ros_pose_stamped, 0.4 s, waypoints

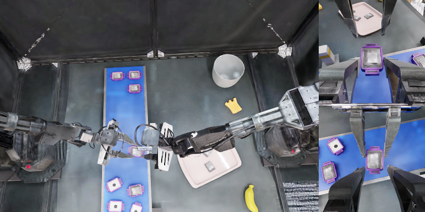R -29 60 134, 11 73 -68, 98 -18 -3, 36. L -22 105 106, -21 -83 -52, -97 24 -1, 37. Camera -238 21 1019, 39 -2 -92, -6 -100 0
right_pose: {position: {x: -0.0286, y: 0.0600, z: 0.1344}, orientation: {x: -0.707, y: -0.582, z: -0.299, w: 0.267}}
right_gripper: {position: 0.0359}
left_pose: {position: {x: -0.0220, y: 0.1050, z: 0.1061}, orientation: {x: 0.533, y: -0.688, z: 0.306, w: 0.386}}
left_gripper: {position: 0.0370}

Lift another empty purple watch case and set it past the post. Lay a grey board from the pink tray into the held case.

right_pose: {position: {x: -0.0227, y: -0.0604, z: 0.0922}, orientation: {x: -0.560, y: -0.712, z: -0.257, w: 0.335}}
right_gripper: {position: 0.0407}
left_pose: {position: {x: 0.0862, y: 0.1361, z: 0.1026}, orientation: {x: 0.572, y: -0.640, z: 0.362, w: 0.364}}
left_gripper: {position: 0.0263}
